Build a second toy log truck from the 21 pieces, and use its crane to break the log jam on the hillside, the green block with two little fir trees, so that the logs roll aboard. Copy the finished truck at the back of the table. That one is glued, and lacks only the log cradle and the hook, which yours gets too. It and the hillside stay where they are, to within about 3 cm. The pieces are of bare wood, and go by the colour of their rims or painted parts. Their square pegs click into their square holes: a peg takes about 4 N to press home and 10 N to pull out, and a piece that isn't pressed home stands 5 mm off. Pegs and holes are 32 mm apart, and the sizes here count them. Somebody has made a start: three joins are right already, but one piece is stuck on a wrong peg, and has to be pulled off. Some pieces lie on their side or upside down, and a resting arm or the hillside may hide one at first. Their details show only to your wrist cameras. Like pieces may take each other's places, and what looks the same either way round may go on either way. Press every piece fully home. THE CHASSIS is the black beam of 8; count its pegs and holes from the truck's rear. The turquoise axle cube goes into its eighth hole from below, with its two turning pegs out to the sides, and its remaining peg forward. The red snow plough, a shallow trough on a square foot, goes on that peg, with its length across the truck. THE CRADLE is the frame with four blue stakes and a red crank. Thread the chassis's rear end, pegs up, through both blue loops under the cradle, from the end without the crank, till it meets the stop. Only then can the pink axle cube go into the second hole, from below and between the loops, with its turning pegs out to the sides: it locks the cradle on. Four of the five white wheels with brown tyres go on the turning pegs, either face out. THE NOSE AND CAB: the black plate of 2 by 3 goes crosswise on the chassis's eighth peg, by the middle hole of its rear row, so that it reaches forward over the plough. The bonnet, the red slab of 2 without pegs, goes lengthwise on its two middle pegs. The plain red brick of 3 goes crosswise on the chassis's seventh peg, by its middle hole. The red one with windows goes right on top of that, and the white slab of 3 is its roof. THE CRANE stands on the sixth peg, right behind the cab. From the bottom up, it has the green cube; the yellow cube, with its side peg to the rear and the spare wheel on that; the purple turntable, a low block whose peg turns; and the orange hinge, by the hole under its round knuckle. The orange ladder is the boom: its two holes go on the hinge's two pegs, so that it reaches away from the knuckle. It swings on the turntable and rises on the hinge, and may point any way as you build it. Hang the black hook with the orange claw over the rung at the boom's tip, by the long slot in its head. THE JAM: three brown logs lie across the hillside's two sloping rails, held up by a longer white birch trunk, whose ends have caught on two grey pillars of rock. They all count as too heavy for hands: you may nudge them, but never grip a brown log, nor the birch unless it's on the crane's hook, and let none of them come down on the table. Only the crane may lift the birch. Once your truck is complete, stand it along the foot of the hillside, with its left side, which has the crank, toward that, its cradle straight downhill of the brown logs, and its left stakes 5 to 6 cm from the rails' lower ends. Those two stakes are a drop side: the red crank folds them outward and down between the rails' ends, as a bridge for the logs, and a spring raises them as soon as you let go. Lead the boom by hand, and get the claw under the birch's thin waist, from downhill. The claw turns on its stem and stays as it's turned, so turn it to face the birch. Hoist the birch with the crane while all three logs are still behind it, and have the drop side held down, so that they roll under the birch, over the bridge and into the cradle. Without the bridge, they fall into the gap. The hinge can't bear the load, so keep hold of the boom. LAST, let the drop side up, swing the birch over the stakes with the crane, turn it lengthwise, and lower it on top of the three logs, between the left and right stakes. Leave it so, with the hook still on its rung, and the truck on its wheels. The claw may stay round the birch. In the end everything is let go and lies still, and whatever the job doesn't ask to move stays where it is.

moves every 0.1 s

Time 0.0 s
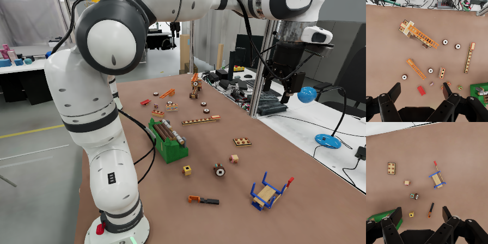C533 R577571386500600503524503403087e466517341 L488556626508600497539494408087e375518589

R499509504500496500480 L499511498500501501488
R499519509500492500480 L498522495500502502488
R498531514500487500482 L497535493500503503491
R497540518500484499492 L497543490500505503500
R496545520500483499500 L495547488501506503500
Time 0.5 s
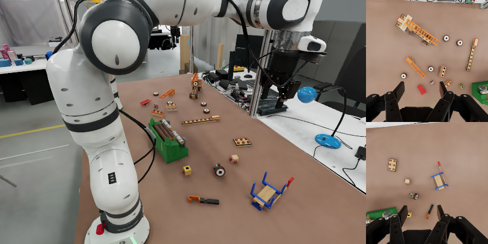C533 R577578390499600503535503406067e467517342 L487566624503600495538494408075e375518589

R494546520500482499500 L494547487501506502500
R494545519500482499500 L492547487502506502500
R494544518500482499500 L490545488502506502500
R494543517500482499500 L489545488502506502500
R494543517500481498500 L489545489502506502500
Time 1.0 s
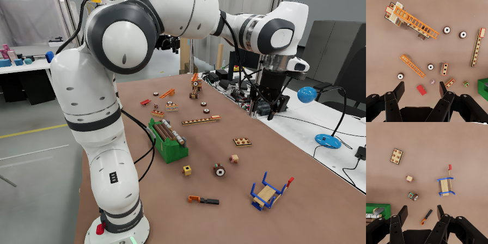C533 R576594397498600502555503416067e469517344 L486585620498600494533495406075e374518588

R495543518500481498500 L490545490502507502500
R495543518500481498500 L490545490503507502500
R495543518500482499500 L491545490503507502500
R495543517500482499500 L492545490503506502500
R496543517500482499500 L492546490502506502500
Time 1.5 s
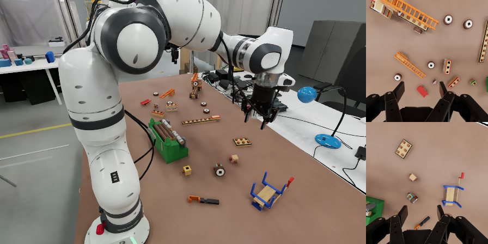C533 R574610404498600501572502430067e472518347 L483603616493600494527496404075e374518588

R496543517500481498500 L494547491502507503500
R496543518500481498500 L495548491502507503500
R496543518500481498500 L496548491502507503500
R496542518500481498500 L497549491502507503500
R497542517500481498500 L497548491502507503500
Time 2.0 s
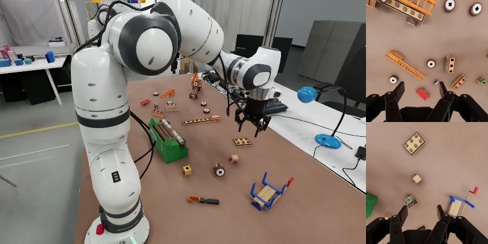C533 R573626412498600501585502448067e477521351 L480621612487599495521498402075e378519588

R497542517500481498500 L498548492501507503500
R497542517500481498500 L498548491501507502500
R497542517499481498500 L498548492501507502500
R498542517499481498500 L498548491502507503500
R498542517499481498500 L498548491502507503500
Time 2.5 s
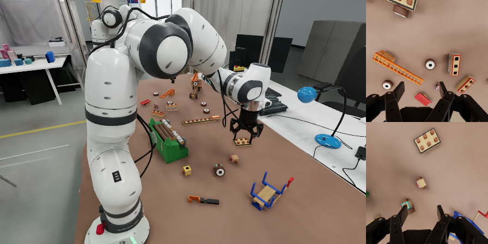C533 R571640418498600501594502466067e482524355 L478637609482598495516498401075e384521590

R498543517500481498500 L499548490501507503500
R498543517500481498500 L499548490501506503500
R498540516500482498500 L499546491501506503500
R499536515499484498500 L500541493501506502500
R500529513499486498500 L501535494501505501500
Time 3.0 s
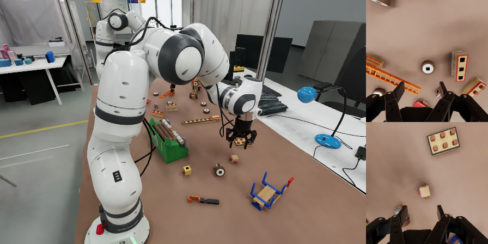C533 R569657424498600500599502489067e489529361 L476656605476597497509499400075e393525592

R501523512500488498500 L502528495501505501500
R503517511500490498500 L502522496501504500500
R504513509500492498500 L502517497501504500500
R504510508500493499500 L502514497501503500500
R504509507500494499500 L502512498501503500500
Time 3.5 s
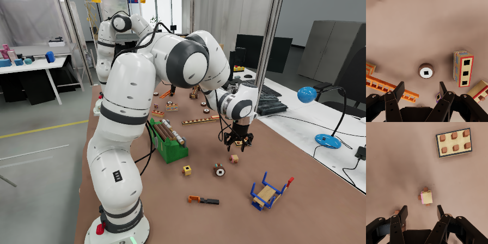C533 R569664427498600500600502498067e492532364 L476663603474597497507499400075e397527593

R505506506500495499500 L503509498501503499500
R505506506500496498500 L504508498502503499500
R504506506500495498500 L503508498502503499500
R504507507501495498500 L503509498501503499500
R503506506501495498500 L503509498
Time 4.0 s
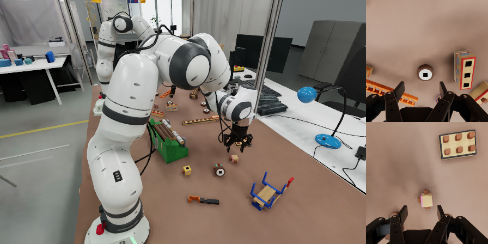C533 R569666428498600500600502502067e494533365 L475666603473596497505499400075e399528593

R504504505500497498500 L503507499
R504502504 L503504499
R504500503 L503502499
R504499503 L503501500
R504499503 L503501500
R504499502 L503501500
R503499502 L503501500
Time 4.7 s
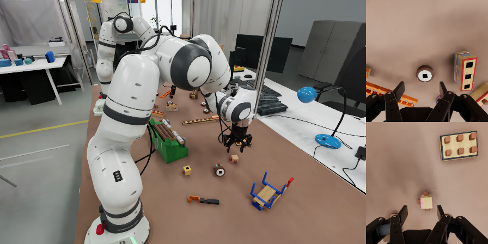C533 R569667429499600500600501504067e494534365 L475668602473596497505499400075e400529593

R503499502 L503501500
R503499502 L502501499
R503499502
R503499502
R503499502
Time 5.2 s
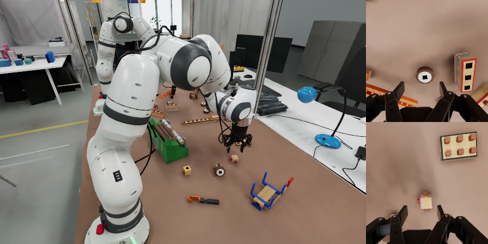C533 R569667429499600500600501504067e494534365 L476668602474597499503499400075e400529593

R502500502
hold
hold
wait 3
R501509498500499501500
R501517498
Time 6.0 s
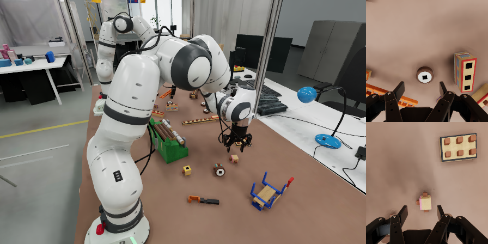C533 R569668430500600500600500505067e495534366 L476668602474597499503499400075e400529593

R501524497500498502500
R502526497500498502500
R502522496500497502500
R503517497500497501500
R504513497
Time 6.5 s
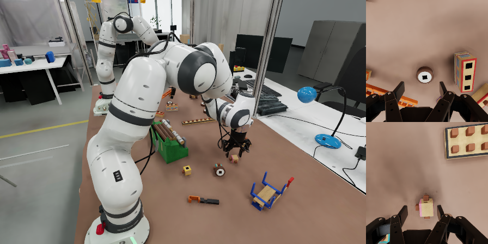C533 R568676429498600499600502506067e498538368 L476668602474597499503499400075e400529593

R504510497
R503508496
R503508496501498501500
R503508496
R503506496
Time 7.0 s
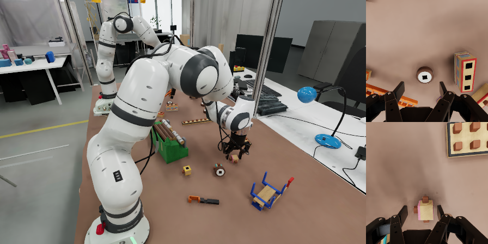C533 R569680429498600499600502507067e500540369 L476668602474597499503499400075e400529593

R502506497
R502505497
R502503498
R502502498
R502500498
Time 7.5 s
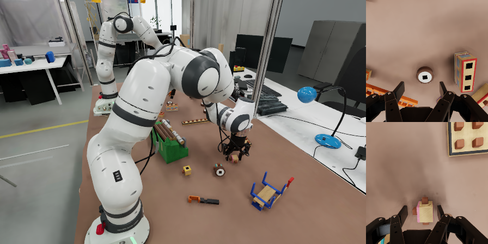C533 R569681429498600499600502507067e501540369 L476668602474597499504500400075e400529593

R502500498
R502499497
R501499497
R501500497
R501500497
R501500497
R501500497
R501499497
R501499498
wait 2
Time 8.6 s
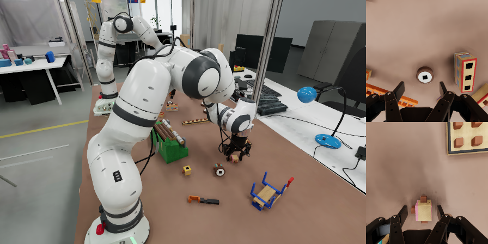C533 R570681428498600499600502508067e501541369 L476668602474597499504500400075e400529593

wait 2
L498508500
L496516499
L494524498
L493528498
L495526498
L497523499
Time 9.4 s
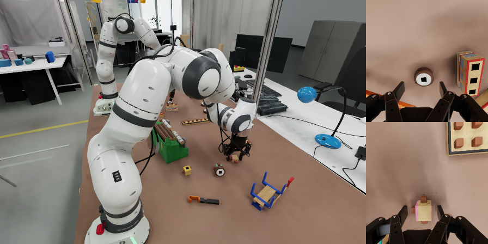C533 R570681428497600500600503509067e501541368 L474674602474597498504499400075e401530594

L498520499
L499518500
L499515500
L499514500
L499514499
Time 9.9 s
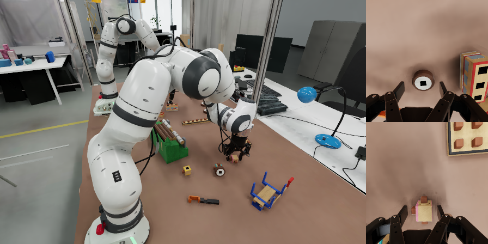C533 R569681428497600500600503508067e501541368 L473678601474597498504499400075e403532595

L499513499
L500512499
L500512499
L500510500
L500508500
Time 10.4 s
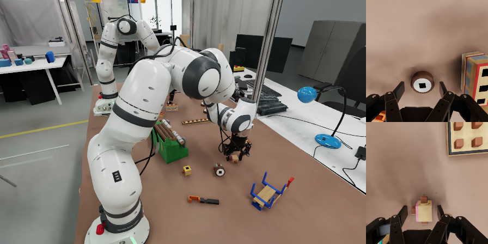C533 R569681428497600500600503508067e501541368 L472680601474597498504499400075e404532595

L501507500
L501506500
L501506500
L501506500
L501506500
L501506500
L501506499
L501504499
L501502499
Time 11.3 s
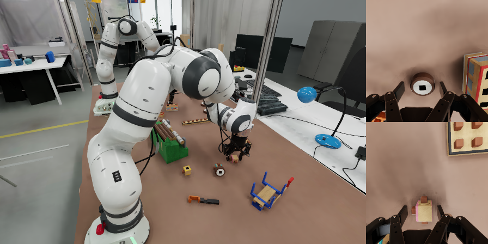C533 R569681428497600500600503508067e501541368 L472682601474597498504499400075e405533595

hold
hold
hold
hold
hold
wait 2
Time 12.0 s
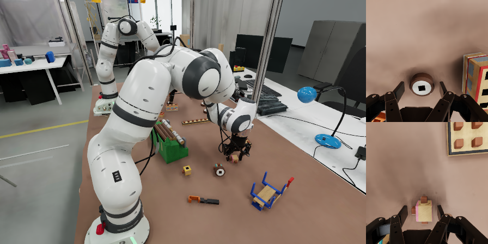C533 R569681428497600500600503508067e501541368 L472682601474597499504500400075e405533595

hold
R499500499500499501460 L501499501501500500460
R499500499500499501460 L501500500501500500460
R499500499500500501460 L501500500500500501460
R500500499499500501460 L500500500500500501460
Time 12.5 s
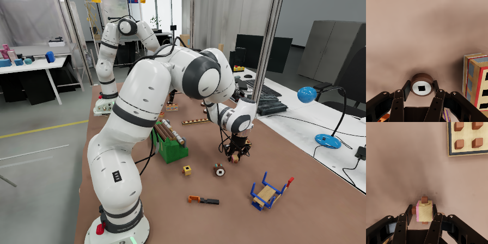C533 R569681428497600500600503509044e501541368 L472682601475597499504500400051e405533595

R500500499499500501460 L500500500500500501460
R500500499499500501460 L500500500500500501460
R500500499499500501460 L500500500500500501460
R500500499499500501460
hold
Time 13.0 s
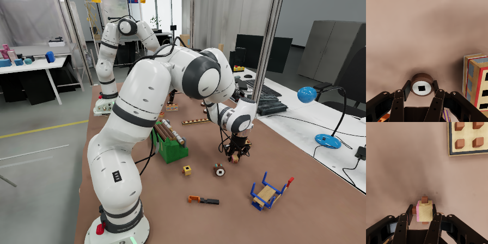C533 R569681428497600500600503509043e501540368 L473682601475597499504500400051e405533595

hold
hold
hold
R502498501 L498497499
R502495501 L498494500
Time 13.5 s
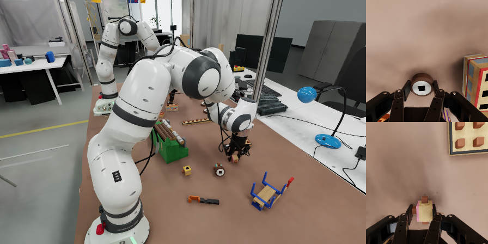C533 R569681428496600499600504509043e501540368 L473682601474597499504500400051e405533595

R501488500 L498487500
R500482500 L499480500
R500473500 L498470499
R499466500 L497461498
R498461500 L496455497
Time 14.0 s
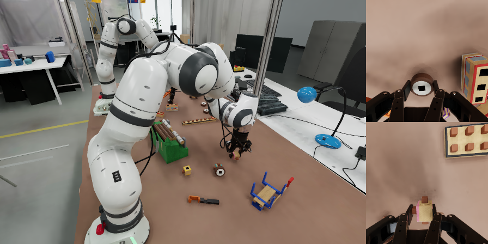C533 R570674428496600499599504509043e499538367 L473676602473596500504502400051e403531594

R498460499 L496452496
R493469506504497501490 L499456487498501497490
R489479512506494503490 L502460477497502495490
R484487518508491505490 L506465465496504492490
R481491520509490506490 L507467458496505491490
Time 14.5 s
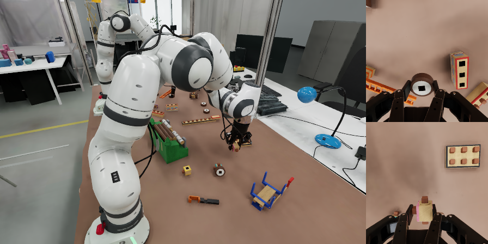C533 R567663432493600504599506515043e495533364 L477663599478598502501503400051e396526591

R481492523510489506490 L507468454496506490490
R486493517508492504490 L503475465496505492490
R487492518508491504490 L504477465496505492490
R487490519509490505490 L506479465496505491490
R485489523510489506490 L510478460496505490490
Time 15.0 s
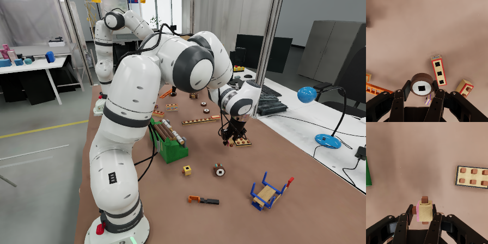C533 R561661440485598513595510529043e495533362 L482654586486599502494501400051e391523587

R489491518508492505490 L507482466496504492490
R489491519509492505490 L507482465496504493490
R488492521509491505490 L509481463496505493490
R487491524510489506490 L513479459496505492490
R491494520508492504490 L511482465497504493490
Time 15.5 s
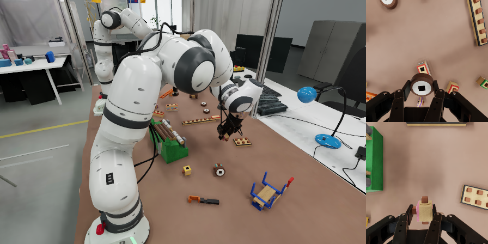C533 R556656447477595521590513542043e496533361 L487648574492600502487501401051e388522584

R491495522509492505490 L513481464497504494490
R490496524510491506490 L515481462497504494490
R488496527511489507490 L518480458496505494490
R493498522509492505490 L514484466497504495490
R493498523509492505490 L515485464497504495490
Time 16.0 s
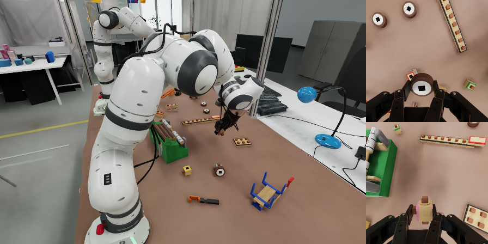C533 R550652454468591527583513554043e498534361 L492642561498600501480501402051e388522581

R492497525509491506490 L516486463497504496490
R489495528511490507490 L519485458497505496490
R493497524509492506490 L516489466497504497490
R493497524509492506490 L517490465498504497490
R492497525510491506490 L518491464498505497490
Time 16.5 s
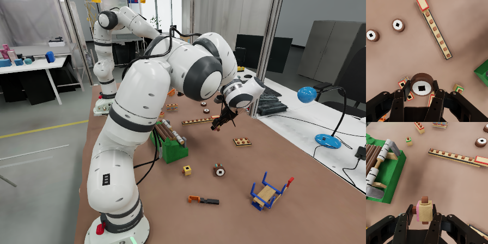C533 R545649461459586531575512565043e501537361 L497637548503600499475500403051e390523579

R490495528511490507490 L520489460498506497490
R493498524509493506490 L516491467499505498490
R493497524509492506490 L517491466499505497490
R492497525510491506490 L518491464499505497490
R490495528511490507490 L521490459499506496490
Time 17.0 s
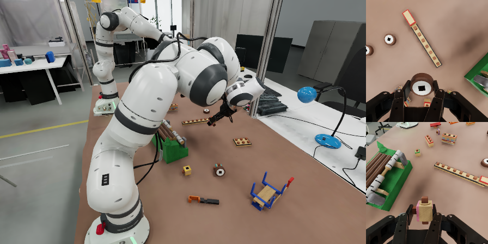C533 R540646469449579534565509575043e504540362 L503633535508600497468500405051e393525577

R494497524509493506490 L517492467499505497490
R494498525509493507490 L518493465498505497490
R493497526510492507490 L519493464498505496490
R490496528511490508490 L522492459498506495490
R494498524509493506490 L518493466498505496490
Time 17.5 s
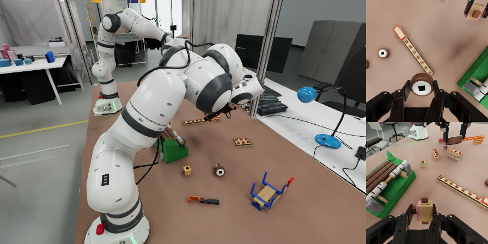C533 R535642476440572535555505584043e509546364 L509630522513599496461501408051e398527574

R496500521508494506490 L520494462497505495490
R497501519507495505490 L522494461497506493490
R497501519506495505490 L525493456496507492490
R498502516505497504490 L521495463496505493490
R499503514504498503490 L522496461496505491490
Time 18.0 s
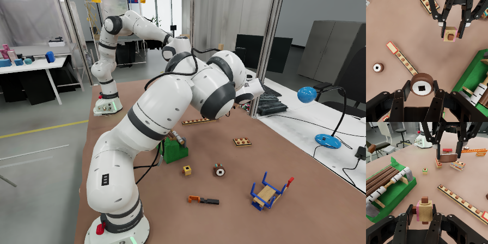C533 R532640481434566535548502588043e512550366 L515629510519598493455503411051e402531571

R500505512503498502490 L523497461495505489490
R500505511503499502490 L523497460495506489490
R500506511502499502490 L520497462495505490490
R501506509 L518498467495504491490
R501507508 L517499473495504491490
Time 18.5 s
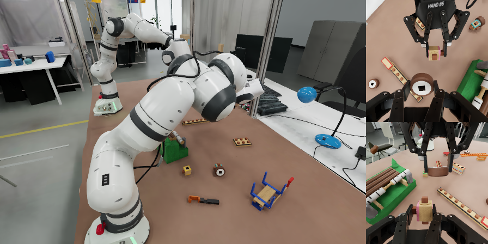C533 R531639482432564535546500589043e513552367 L520629498529595488449505414051e406534568

R502508507 L515500478495503492490
R502508506 L513500482496502493490
R502508505 L511499485496502494490
R502508505 L509498489497501495490
R502508505 L509497490497501496490
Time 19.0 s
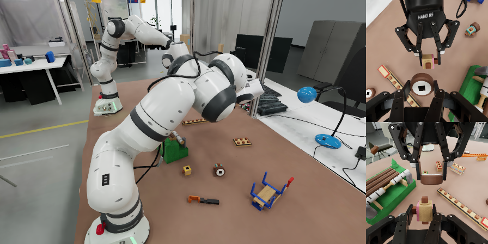C533 R531639483432564535546500589043e513553367 L523630493534593485447506415051e407535567

R502508505 L509498490497501495490
R502508505 L510498488497501495490
R502507505 L509499489497501495490
R502506504 L508498491497501496490
R503504503 L507497494498500497490
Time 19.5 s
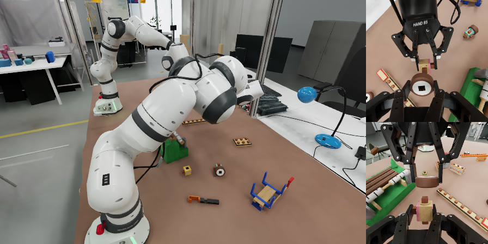C533 R531641484431563536546500589043e514554368 L524630490536592484446506416051e408536567

R503502502 L507496496498500497490
R503501501 L506496497498500498490
R502501500 L505496497498500498490
R502501500 L505496497498500498490
R502502500 L505496497498500498490
R502502499 L505496497498500498490
R502502499 L505496497498500498490
R502502499 L504497497
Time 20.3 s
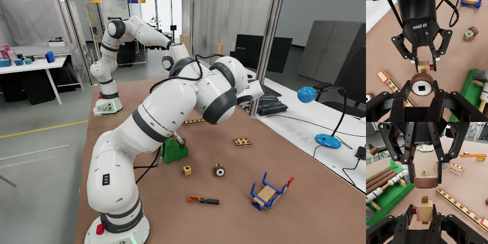C533 R532641484431563536546500589043e514555368 L525630490537591483446507416051e408536566

R502502499 L503498498
R502502499 L502500499
hold
hold
hold
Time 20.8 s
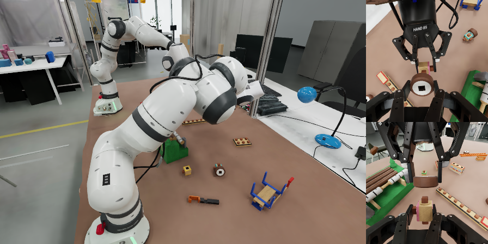C533 R532641484431563536546500589043e514555368 L526630489538591483446506416051e409536566

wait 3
L502501498
L503503496500499501490
L503503496
L503503496
L504503496
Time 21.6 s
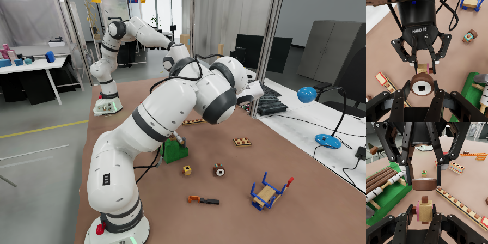C533 R532641484431563536546500589043e514555368 L527630488538591482447505416051e410537566

L504504497
L504505498
L502505499
L502504499
L501503499
